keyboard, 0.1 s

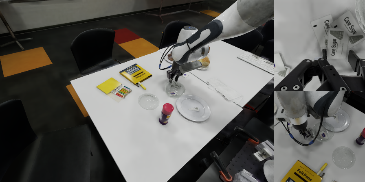R 288 603 698, 1 100 -1, -90 1 -43, 45. Camera 618, 5 72 69, 100 -7 0

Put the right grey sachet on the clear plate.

> x1
